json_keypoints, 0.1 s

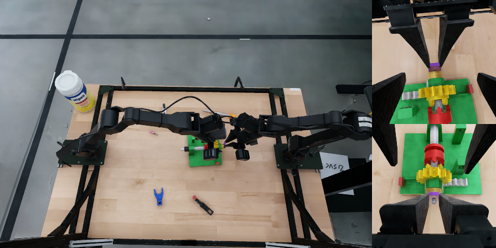R 29 -161 90, -6 60 -80, 100 9 -1, 14. L 22 -121 130, -2 -64 -77, -100 2 1, 78. Camera -290 17 1021, 41 1 -91, 1 -100 0
{"right": {"points": [36.4, -232.6, 185.9, 12.3, -162.4, 90.1, 45.9, -159.3, 89.8]}, "left": {"points": [24.5, -44.2, 222.1, -27.0, -119.9, 130.3, 71.1, -122.3, 129.7]}}

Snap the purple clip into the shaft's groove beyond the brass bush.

{"right": {"points": [36.2, -232.3, 179.4, 14.9, -162.2, 83.3, 43.3, -159.7, 83.1]}, "left": {"points": [24.6, -44.4, 222.2, -27.5, -119.9, 130.3, 71.5, -122.4, 129.7]}}
